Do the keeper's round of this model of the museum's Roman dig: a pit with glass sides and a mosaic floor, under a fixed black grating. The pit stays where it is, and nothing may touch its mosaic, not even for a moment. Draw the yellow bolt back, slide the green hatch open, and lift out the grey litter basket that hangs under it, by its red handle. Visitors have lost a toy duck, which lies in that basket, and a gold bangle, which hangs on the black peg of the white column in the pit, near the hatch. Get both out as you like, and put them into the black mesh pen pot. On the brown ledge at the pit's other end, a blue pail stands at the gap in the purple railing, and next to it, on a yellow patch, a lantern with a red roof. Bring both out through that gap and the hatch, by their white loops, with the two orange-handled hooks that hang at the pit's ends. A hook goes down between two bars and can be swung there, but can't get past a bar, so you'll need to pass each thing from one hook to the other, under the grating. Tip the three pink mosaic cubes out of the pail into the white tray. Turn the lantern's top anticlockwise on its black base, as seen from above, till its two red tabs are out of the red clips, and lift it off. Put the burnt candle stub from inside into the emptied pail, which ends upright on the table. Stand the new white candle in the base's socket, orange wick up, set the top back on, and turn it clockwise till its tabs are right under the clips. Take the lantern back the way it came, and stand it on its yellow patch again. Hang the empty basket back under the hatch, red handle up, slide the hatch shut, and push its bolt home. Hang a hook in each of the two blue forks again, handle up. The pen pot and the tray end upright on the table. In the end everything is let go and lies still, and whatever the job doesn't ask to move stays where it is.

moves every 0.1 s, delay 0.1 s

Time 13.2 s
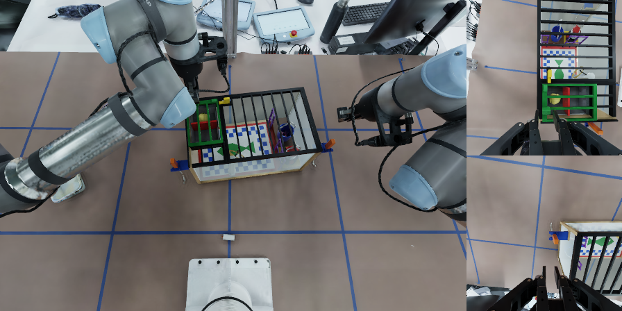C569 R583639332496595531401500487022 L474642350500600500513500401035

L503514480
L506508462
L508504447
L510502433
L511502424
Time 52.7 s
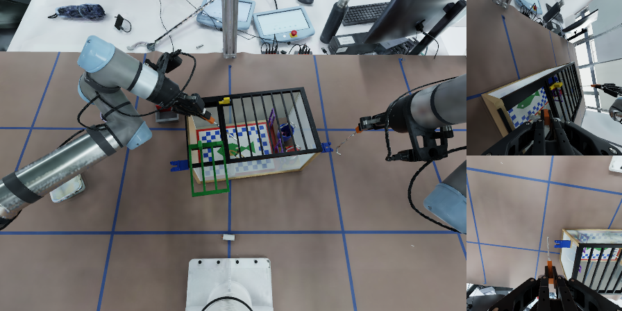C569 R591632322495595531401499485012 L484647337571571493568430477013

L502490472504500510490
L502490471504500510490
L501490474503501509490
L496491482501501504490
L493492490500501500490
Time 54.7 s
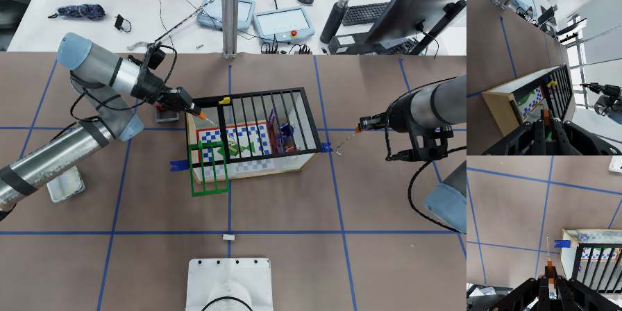C569 R591632322495595531401499485012 L477641338578562490559422479013

L498499502
L499499502
L499499502
L499499502
L499499502
L499498502
L499498501
L499499501
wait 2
L497493499501498505490
L495487498502496511490
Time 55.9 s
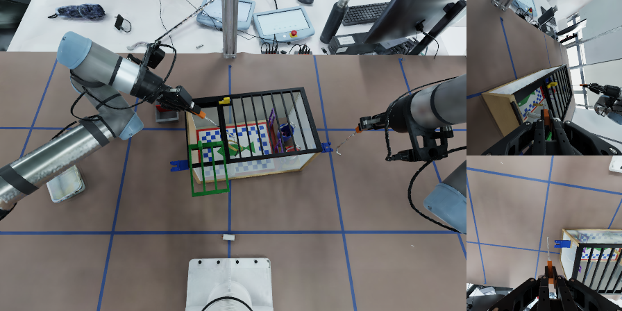C569 R591632322495595531401499485012 L477641339578562490559422479013

L493478496503493519490
L491472495504491525490
L491470494505489529490
L491469493506489531490
L492471493506489532490
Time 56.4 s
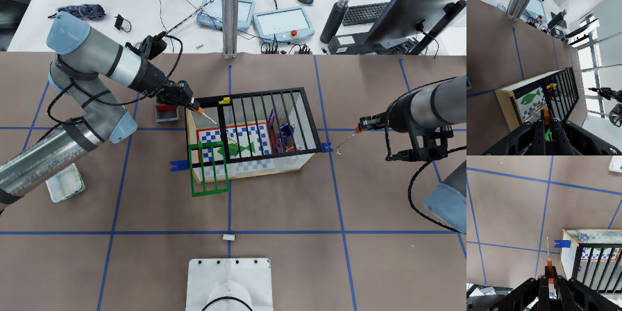C569 R591632322495595531401499485012 L476635338565576498574436482013

L494473492506489532490
L497476491506489532490
L499477492506489532490
L500481493505490530490
L501483494505491529490
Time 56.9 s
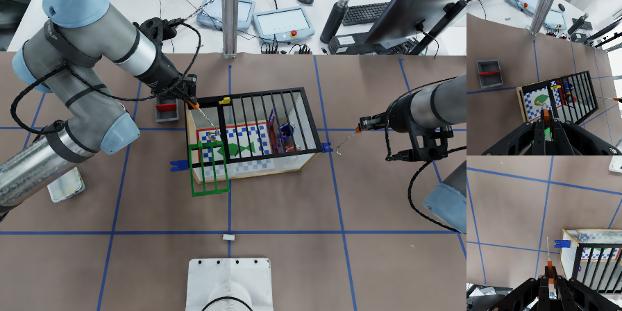C569 R591632322495595531401499485012 L475627337537593510593464489013

L502479494504491524490
L503475495503492520490
L504463496502492515490
L505453496501492511490
L506438496500492509490
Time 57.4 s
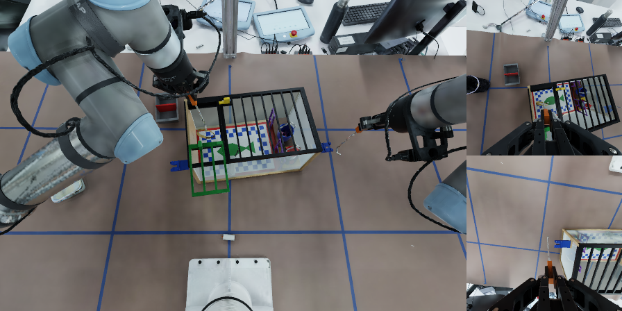C569 R591632322495595531401499485012 L476619336511598516599489498013

L507426497500490508490
L506421498500490507490
L506420498500490506490
L503430499500491505490
L500441500500492504490
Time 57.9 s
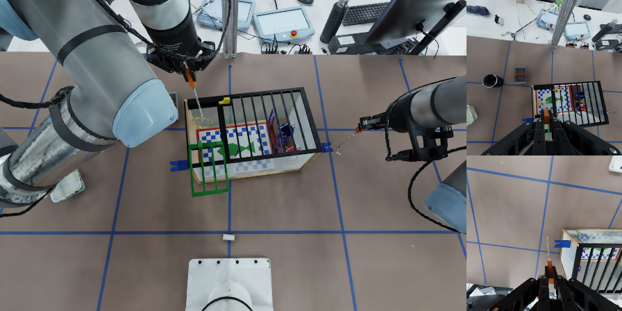C569 R591632322495595531401499485012 L478597336502599517600497508013

L491454502500494504490
L484465503500495503490
L471477506500497502490
L461486509
R500490502 L446493512
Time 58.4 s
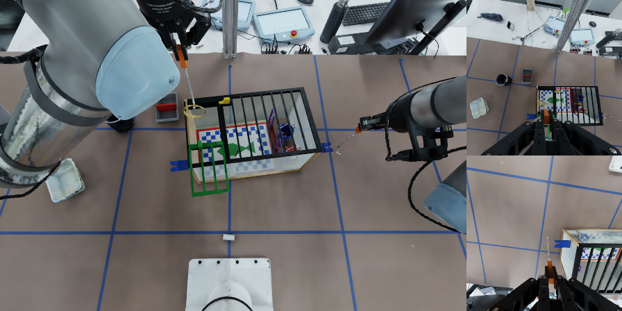C569 R591632322495595531401499485012 L475586337498599517599500513013

R499481503 L432499515
R498462505 L420504519
R497446508 L411507522
R496431510 L407512525
R496420511 L406517528
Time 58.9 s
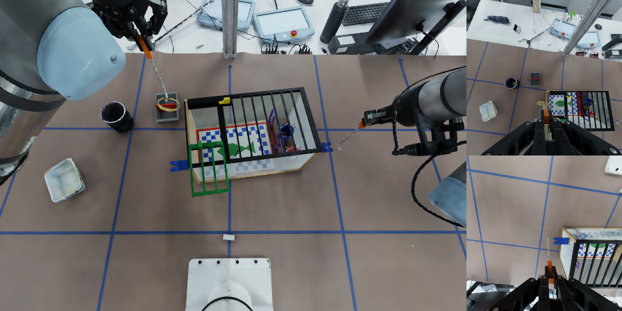C569 R591625323495595531401500486012 L455585342497599517599500514013

R490424513 L407523530
R485431514 L408528532
R473446516 L409531533
R464458519 L409533534
R449474523 L409534535
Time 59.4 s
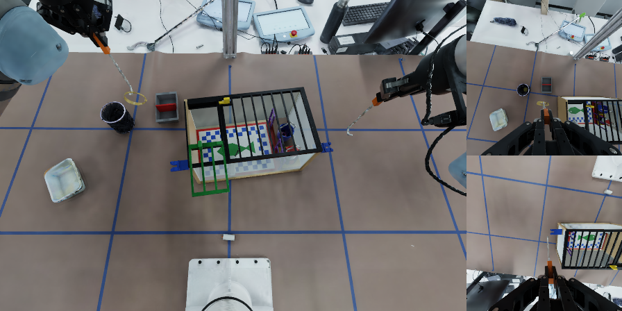C569 R587604327495595531401500485012 L428592351498599517599500514013

R438486527 L409534535
R422494533 L416532532
R409500537 L423529529
R401502540 L436526523
R396503542 L448523519
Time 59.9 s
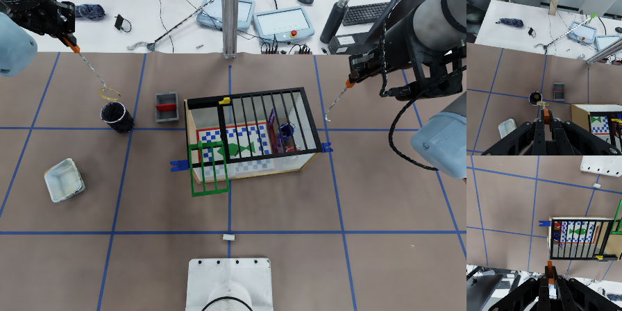C569 R567600336495595531401499485012 L402602362498599517599500514013

R402503539 L462527513
R408502536 L473531509
R424502530 L483535505
R437501524 L491538502
R457501516 L496531500
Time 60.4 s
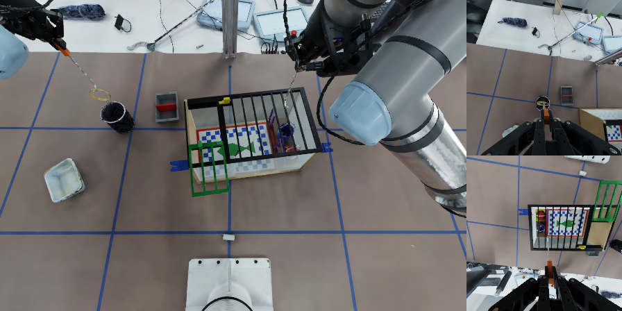C569 R540601347495595531401500486012 L391610366498598517599500514013

R473500510 L498522499
R485500505 L499513499
R492500503 L499508499
R497500501 L500504499
hold
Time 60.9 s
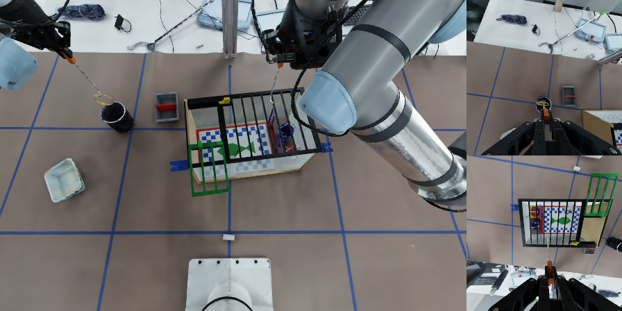C569 R531601351495595531401500486012 L390616366498599517599500514013

hold
R502500499
R503499499
R503499499
R503499499
R503499499
R503500499
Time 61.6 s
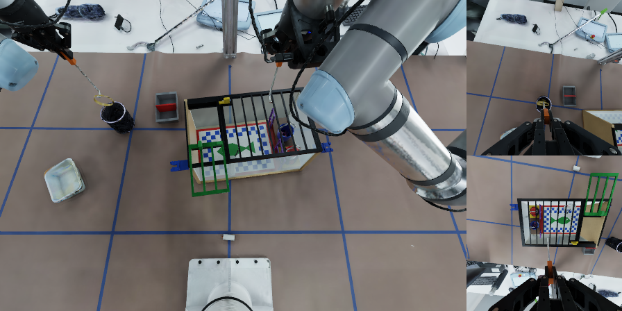C569 R530601351495595531401499486012 L390617366497599517599500514013

R503500499
R503500499
R503501500
R502500500
R502500500
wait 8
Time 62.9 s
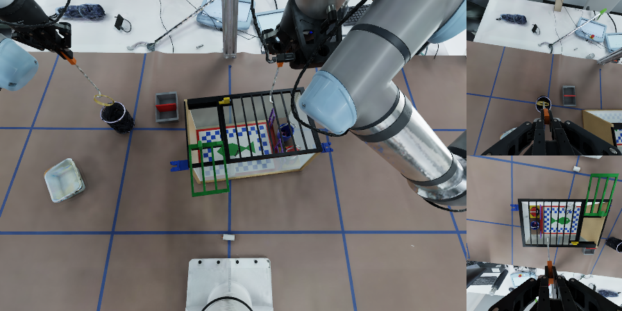C569 R531601351495595531401499485012 L391616366498599517599500514013

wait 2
L500507499
L501515498
L502525498
L502534497
L502540498
L501544498
L500546498
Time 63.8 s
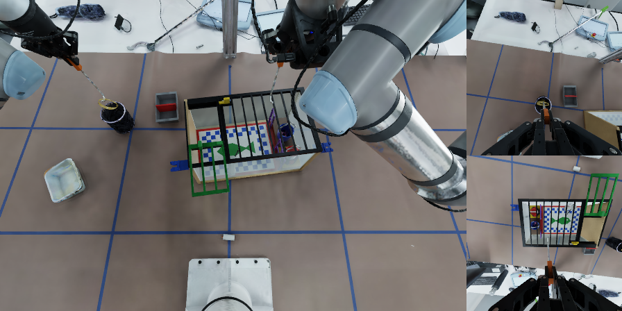C569 R531601351495595531401499486012 L391624366498599517599500514013

L500547499
L500547499
L499547499
L500540497
L500534496
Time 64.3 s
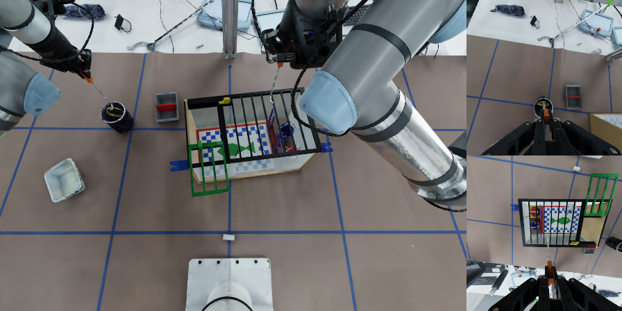C569 R531601351495595531401499486012 L391638366498599517599500514013

L501525487504500501490
L502519480507500501490
L504516465513500502490
L507513454518500503490
L508515448523500503490
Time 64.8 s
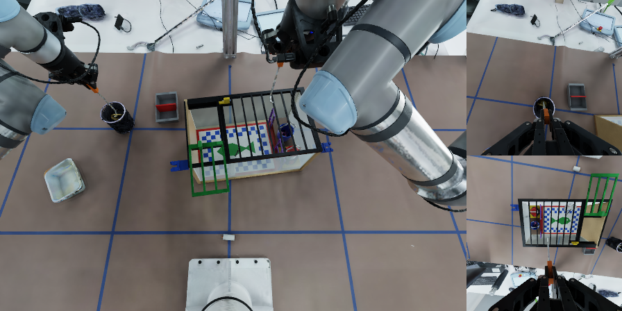C569 R531601351495595531401499486012 L392645360496597524599500514013

L508516446526500503490
L508517450528500503490
L507518455528501503490
L506515467524501503490
L505512477519501502490
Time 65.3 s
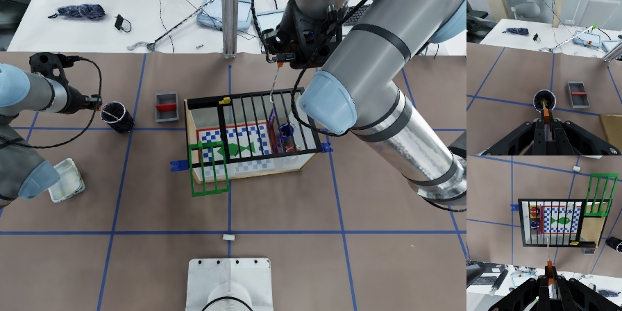C569 R531601351495595531401499486012 L394650345492587549599501514013

L502507492512500501490
L500503503506500500490
R500508500 L498501515
R500515501 L497500524
R501529502 L497498524
